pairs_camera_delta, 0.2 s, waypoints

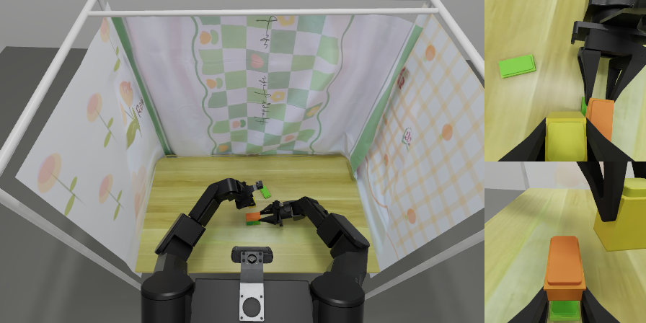R 80 243 1279, -96 21 18, -8 -83 56, 27. L 42 170 1246, 54 39 75, 21 80 -57, 31. Camera 1249, -2 -56 -83

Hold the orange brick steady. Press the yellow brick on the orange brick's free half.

R: grip=-27 | L: position x=-3 y=+11 z=-19 rotation rx=+0.8 ry=+1.2 rz=+3.0 grip=-11
